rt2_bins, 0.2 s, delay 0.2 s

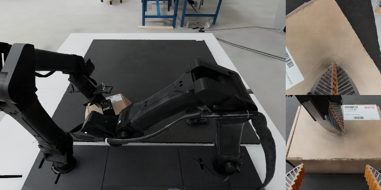R 152 137 116, 75 33 -58, 40 -92 -1, 70. L 226 167 105, -10 -53 -84, -99 15 3, 0. Camera -214 -10 626, 70 2 -71, 2 -100 -1

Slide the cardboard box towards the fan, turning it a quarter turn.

0 129 128 124 129 128 129 59 146 135 127 131 133 130 255
